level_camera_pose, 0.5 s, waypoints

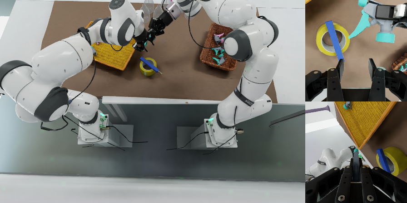R -23 858 723, -74 44 -50, 50 87 3, 14. L -17 837 625, 36 93 10, 74 -34 58, 48. Camera 1054, 0 94 33, 100 0 0
R494715431426544450550587503014 L496709406536593510574466558048

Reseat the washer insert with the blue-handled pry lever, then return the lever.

R512710433409525467541566437000 L501729394535592480567491573041
